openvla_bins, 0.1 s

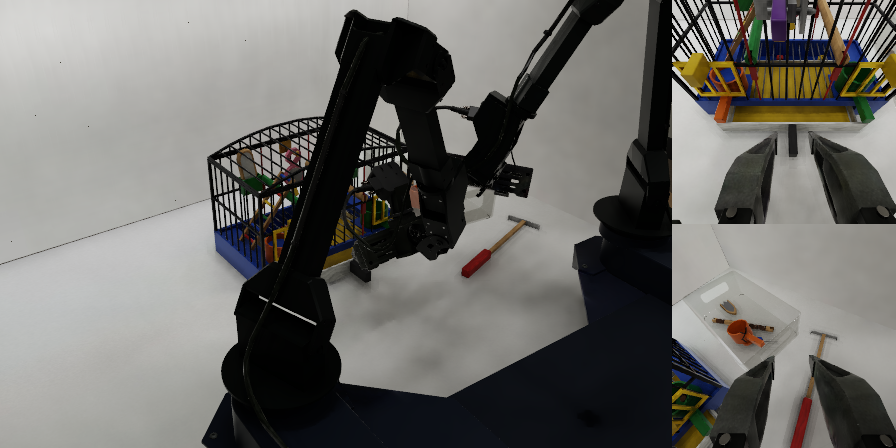R 249 -72 1187, 23 4 97, 95 21 -24, 37. L 51 43 1121, -47 17 86, 81 -31 50, 34. Camera 668, 0 -87 -50

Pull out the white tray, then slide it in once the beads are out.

128 128 128 128 128 128 142 128 129 130 129 127 129 127
